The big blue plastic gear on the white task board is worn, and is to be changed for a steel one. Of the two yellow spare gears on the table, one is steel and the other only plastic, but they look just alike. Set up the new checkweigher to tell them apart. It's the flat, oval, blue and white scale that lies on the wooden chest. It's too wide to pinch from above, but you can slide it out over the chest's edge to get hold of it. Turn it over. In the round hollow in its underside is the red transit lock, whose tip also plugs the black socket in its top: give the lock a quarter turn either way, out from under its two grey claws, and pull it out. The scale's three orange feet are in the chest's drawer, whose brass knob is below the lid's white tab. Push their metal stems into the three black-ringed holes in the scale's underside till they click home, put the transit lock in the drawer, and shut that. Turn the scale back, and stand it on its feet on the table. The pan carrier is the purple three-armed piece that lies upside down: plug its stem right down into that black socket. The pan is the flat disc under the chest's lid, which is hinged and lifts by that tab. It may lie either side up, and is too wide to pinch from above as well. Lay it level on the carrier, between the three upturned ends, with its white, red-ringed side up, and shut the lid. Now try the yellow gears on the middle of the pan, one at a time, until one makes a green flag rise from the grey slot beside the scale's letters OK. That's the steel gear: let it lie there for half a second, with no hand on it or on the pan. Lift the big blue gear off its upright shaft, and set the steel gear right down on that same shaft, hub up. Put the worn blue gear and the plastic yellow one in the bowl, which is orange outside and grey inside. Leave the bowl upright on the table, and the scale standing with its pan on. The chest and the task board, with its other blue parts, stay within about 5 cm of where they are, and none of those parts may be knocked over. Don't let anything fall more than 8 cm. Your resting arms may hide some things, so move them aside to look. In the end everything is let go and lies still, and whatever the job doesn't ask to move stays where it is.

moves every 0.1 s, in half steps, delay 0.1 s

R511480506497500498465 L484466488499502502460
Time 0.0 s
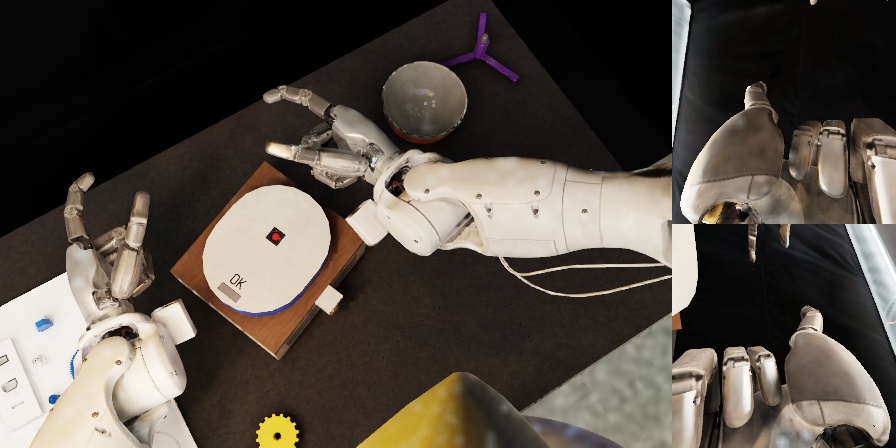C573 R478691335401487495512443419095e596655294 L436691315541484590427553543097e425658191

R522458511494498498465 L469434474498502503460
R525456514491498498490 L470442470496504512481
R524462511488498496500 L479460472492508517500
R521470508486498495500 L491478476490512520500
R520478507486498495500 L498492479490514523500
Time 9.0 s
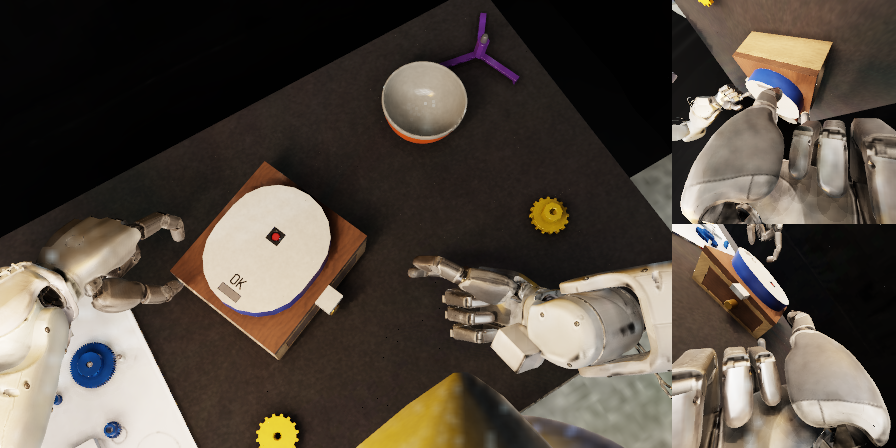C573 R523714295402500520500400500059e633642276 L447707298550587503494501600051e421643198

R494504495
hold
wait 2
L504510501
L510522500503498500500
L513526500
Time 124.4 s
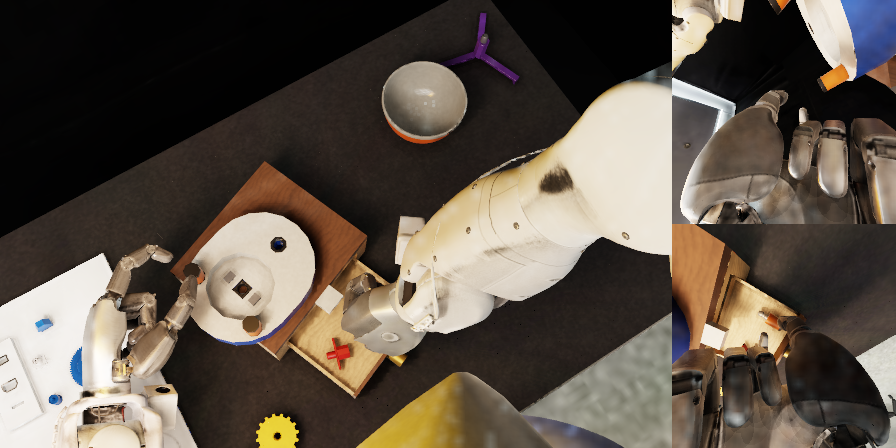C573 R515726287497590543581477554027e555598289 L452693292571514569429510570032e425662169

L499476492494496488523
L498476489492496487511
L499484492496496492500
L500490487491494486500
L500490480485490474500
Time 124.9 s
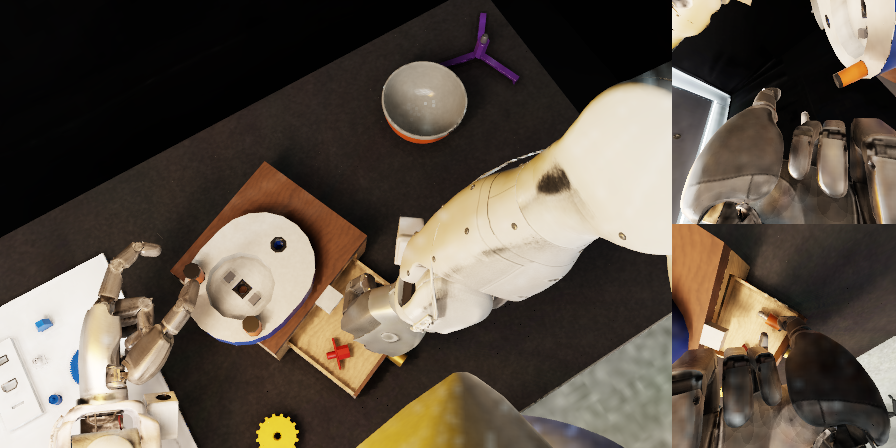C573 R515727287497590543581477554027e554598289 L452688290570510571429521567054e424659165

L500496477483490470500
L503500477483490470500
L503504477483488470500
L500506477483488470500
L500508477483490470500
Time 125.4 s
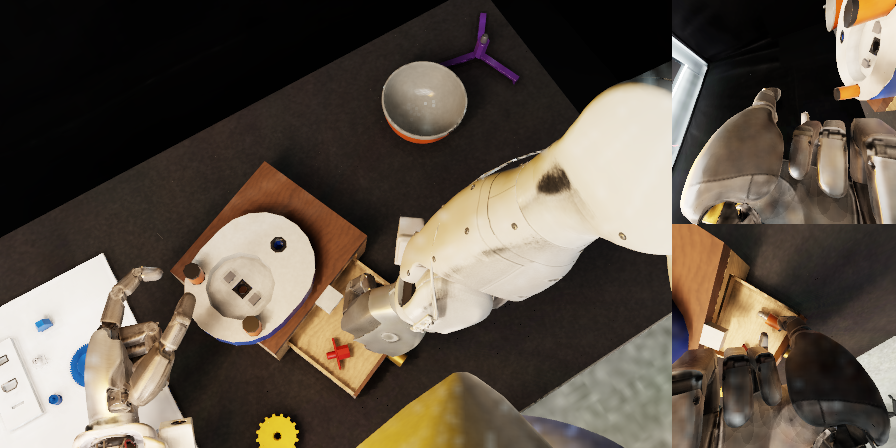C573 R515727287497590543581477554027e554598289 L453688284564503577433551554054e423655159

L501510476483490470500
L503514477483490472500
L501516478483490472500
L500510487490492483500
L500512487489494484500
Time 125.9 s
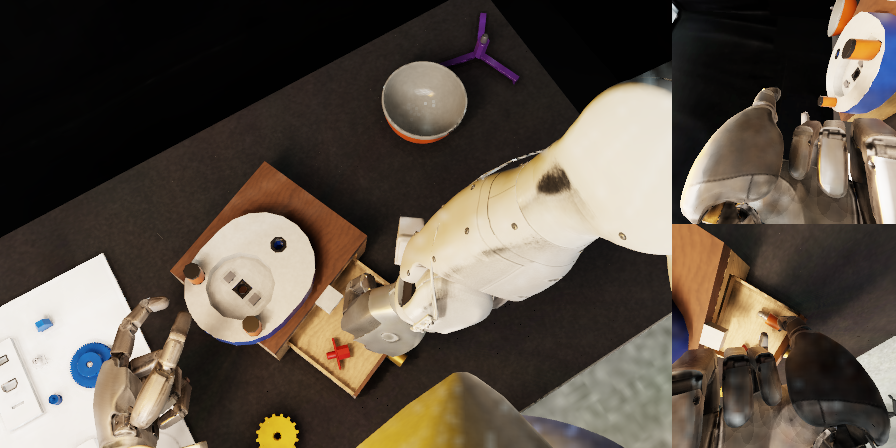C573 R515727287497590543581477554027e554598289 L453691278557498582446574539054e423653155

L500516483485492476500
L501512486490494483500
L501514486492494484500
L502518484487492478500
L501516486489492482500
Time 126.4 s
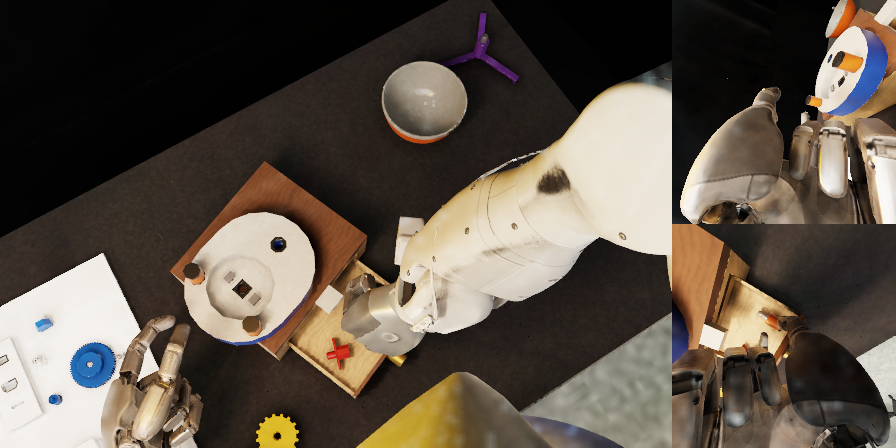C573 R515727287497590543581477554027e554598289 L454695274551497586459587528054e424652152

L500518487490492483500
L501522486488492479500
L501520486490494480500
L501520486490494483500
L501524486489494482500
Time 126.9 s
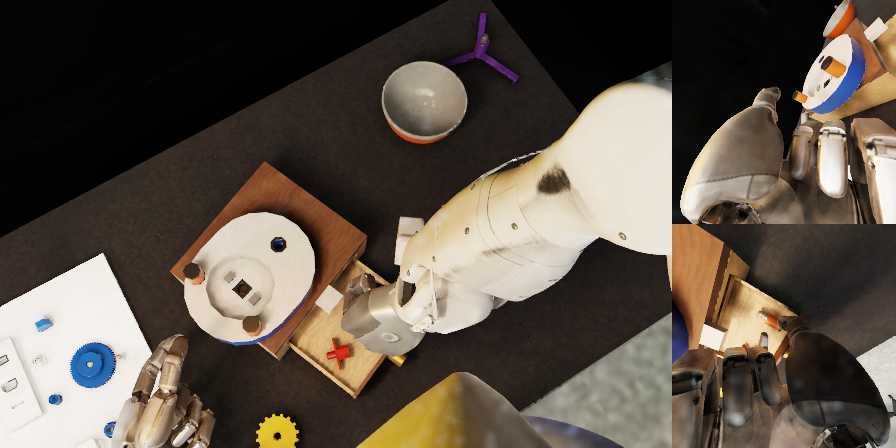C573 R515727287497590543581477554027e554598289 L454700270545497589474595516054e424651151

L501524486489494482500
L500516490492496487500
L502516494494496491500
L502520494493496490500
L501520496494496488500
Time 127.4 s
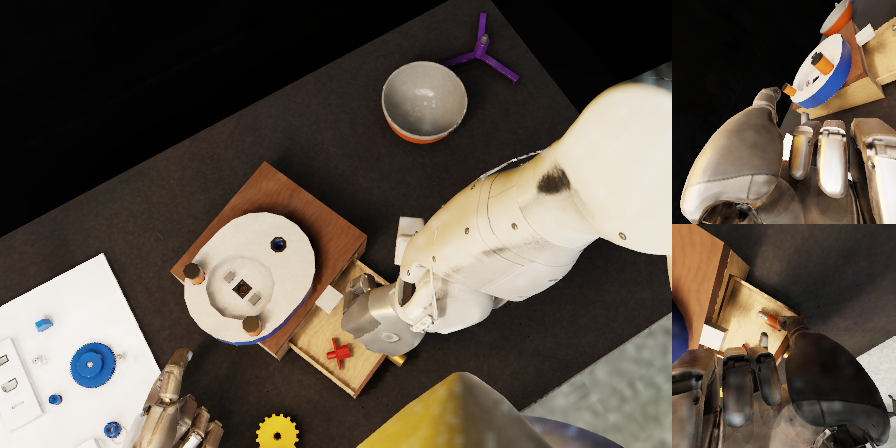C573 R515727287497590543581477554027e554598289 L454705267541498591487599508054e425651150

L502518497496496489500
L502516497494496491500
L501510498496498495500
L502510501
L503512502498498496500
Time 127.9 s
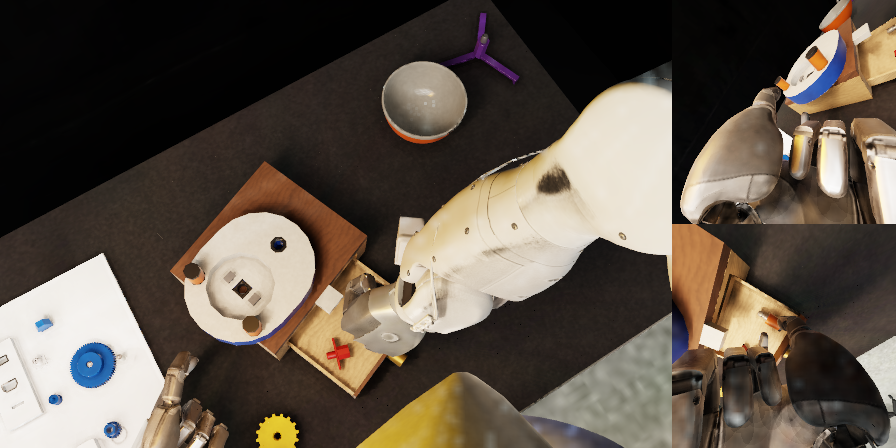C573 R515727287497590543581477554027e554598289 L455709267538499593494600504054e425653150

L503512502
L502512504
L502510504498500499500
L502506504
L500506503500498497500
